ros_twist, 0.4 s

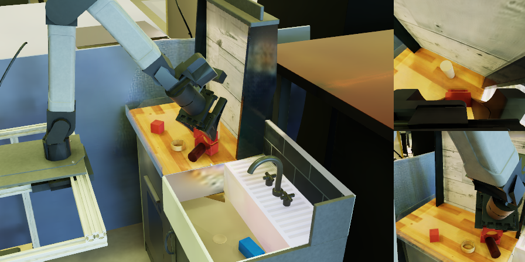R 370 -3 149, 61 33 -72, 46 -89 -1, 57. Camera -40 -1031 761, 31 82 -48, 93 -36 0

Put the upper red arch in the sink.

twist: {linear: {x: -0.049, y: -0.080, z: 0.030}, angular: {x: -0.01, y: -0.03, z: 0.00}}
gripper: {position: 0.016}
